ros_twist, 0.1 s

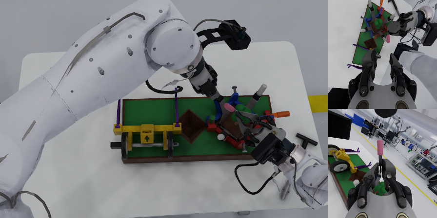R 431 -136 268, 73 68 11, 56 -68 47, 7. L 458 -53 372, -3 -46 -89, -91 -35 21, 34. Camera 139 72 1019, 39 -2 -92, -6 -100 0

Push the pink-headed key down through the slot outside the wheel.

right_twist: {linear: {x: 0.021, y: 0.064, z: 0.038}, angular: {x: 0.25, y: -0.05, z: -0.27}}
right_gripper: {position: 0.000}
left_twist: {linear: {x: 0.005, y: 0.001, z: 0.007}, angular: {x: 0.00, y: 0.00, z: 0.00}}
left_gripper: {position: 0.034}
